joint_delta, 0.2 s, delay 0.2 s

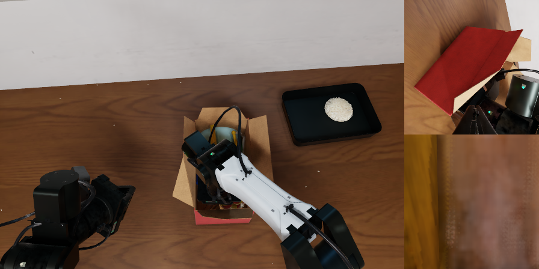R joints 34 114 88 -65 3 39, 315 -53 81, 2 -4 -100, -10 -99 4, 18. L joints -11 61 59 -43 22 -71, 292 140 258, 61 -46 -64, 51 -39 77, 0. Camera 69 3 896, 47 -3 -88, -8 -100 -1

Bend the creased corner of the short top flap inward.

R496474542450500496501
